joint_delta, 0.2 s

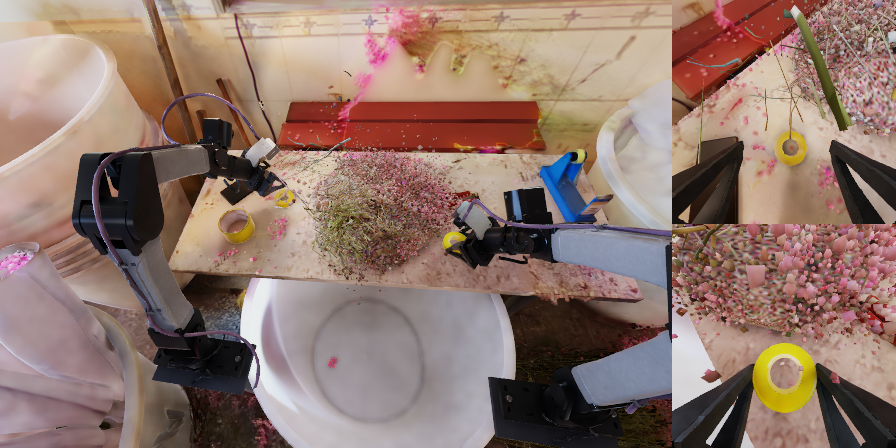R joints 14 93 42 -6 -27 -34, 324 -199 66, 35 56 -75, 84 -55 -1, 59. L joints 4 112 74 -19 33 39, 472 300 107, 49 -51 -70, -72 -70 1, 89. Camera -82 -2 725, 54 14 -83, 14 -99 -7

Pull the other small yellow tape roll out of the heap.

R441499499446445386487 L500500500500500500501
